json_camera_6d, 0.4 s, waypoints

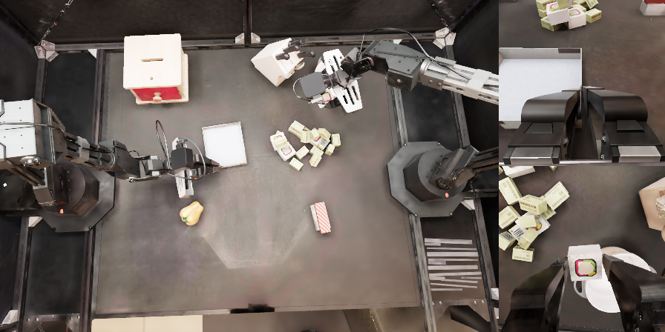R 191 -175 867, -24 19 95, -34 -93 10, 36. L -90 1 911, 89 -4 45, 15 96 -22, 1. Camera 917, 0 -22 -98
{"right": {"position": [0.191, -0.175, 0.867], "rotation": [-0.909, 0.305, -0.286, -0.345, -0.933, 0.101], "gripper": 0.036}, "left": {"position": [-0.090, 0.001, 0.911], "rotation": [0.420, -0.268, -0.867, 0.154, 0.963, -0.223], "gripper": 0.001}}

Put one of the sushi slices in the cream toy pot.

{"right": {"position": [0.224, -0.237, 0.887], "rotation": [-0.837, 0.408, -0.364, -0.456, -0.888, 0.053], "gripper": 0.025}, "left": {"position": [-0.090, 0.001, 0.911], "rotation": [0.420, -0.268, -0.867, 0.154, 0.963, -0.223], "gripper": 0.000}}
